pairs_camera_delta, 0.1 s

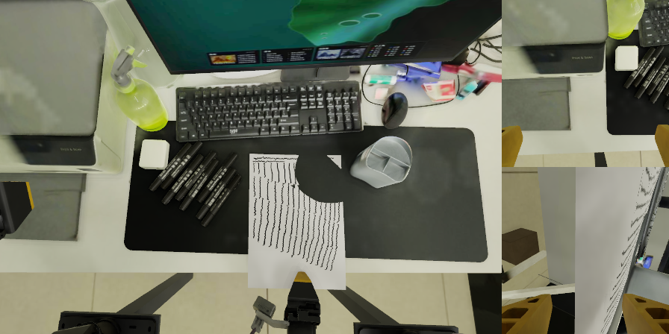R 108 250 639, 9 -79 60, -7 -61 -79, 48. L -337 27 364, 2 -30 95, 100 3 -1, 94. Camera 672, -2 -19 -98

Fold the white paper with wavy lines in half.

R: position x=-9 y=-5 z=-13 rotation rx=+9.1 ry=-3.0 rz=-0.6 grip=-15 | L: position x=+0 y=+0 z=+0
